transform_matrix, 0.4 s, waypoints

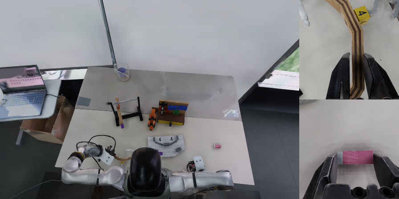R 122 -273 13, 54 18 -82, 31 -95 0, 42. L 146 201 76, 4 -54 -84, -83 45 -33, 14. Camera -90 -17 1136, 51 2 -86, 4 -100 0
right matrix: 0.782 0.314 0.539 0.122 0.260 -0.949 0.176 -0.273 0.567 0.003 -0.824 0.013; gripper: 0.042
left matrix: -0.562 -0.826 0.042 0.146 -0.708 0.455 -0.540 0.201 0.427 -0.333 -0.841 0.076; gripper: 0.014

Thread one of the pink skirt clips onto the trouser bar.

right matrix: 0.774 0.354 0.525 0.130 0.287 -0.935 0.206 -0.264 0.564 -0.009 -0.826 0.043; gripper: 0.000
left matrix: -0.562 -0.826 0.044 0.146 -0.709 0.454 -0.540 0.201 0.426 -0.335 -0.840 0.076; gripper: 0.000
